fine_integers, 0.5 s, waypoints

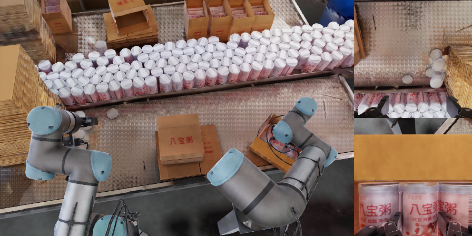R 276 -501 135, -5 -2 -100, 75 66 -6, 60. L 372 360 404, 43 0 -90, 2 100 1, 87. Camera -116 70 1254, 47 -8 -88, -16 -99 0
27618,-50094,13497,-12845,-28248,687,5991,37230,36026,40380,286,26969,59,8743

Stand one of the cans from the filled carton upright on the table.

27437,-49994,13141,-12853,-28239,647,5995,37230,36026,40383,286,26969,59,8743
